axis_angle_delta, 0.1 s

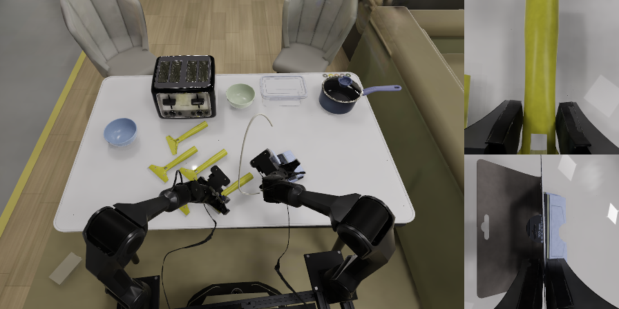R 352 -178 101, 63 -33 -70, 29 -74 61, 1. L 293 34 44, 29 -45 -85, -83 -55 1, 23. Camera -86 27 906, 54 -4 -84, -6 -100 0

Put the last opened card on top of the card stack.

right position: 0.8 -2.2 -1.0; rotation: -0.26 0.94 -0.22 2.0; gripper: 0.0
left position: -0.2 -0.1 -1.2; rotation: -0.94 0.11 0.31 0.1; gripper: 0.0
